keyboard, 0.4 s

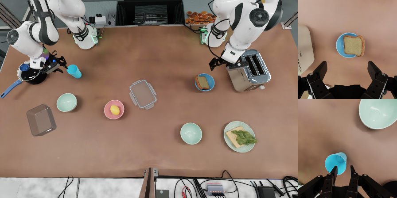R -609 899 531, 11 99 8, -81 14 -57, 38. L 387 765 447, 1 100 0, -99 1 -17, 88. Camera 1038, -2 95 32, 100 2 0

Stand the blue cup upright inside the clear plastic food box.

R> d2 f35 w4 x1
